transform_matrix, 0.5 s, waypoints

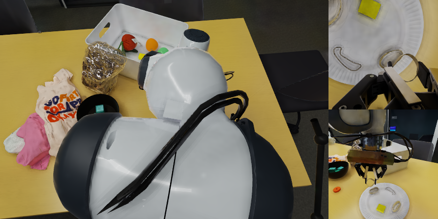R 391 -143 82, -4 9 -99, -44 89 10, 42. Camera -7 -8 820, 47 -9 -88, -19 -98 0
matrix: -0.896 -0.442 -0.038 0.391 -0.444 0.891 0.093 -0.143 -0.007 0.100 -0.995 0.082; gripper: 0.042

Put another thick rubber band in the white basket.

matrix: -0.903 -0.425 -0.055 0.379 -0.428 0.901 0.069 -0.145 0.021 0.086 -0.996 0.096; gripper: 0.001
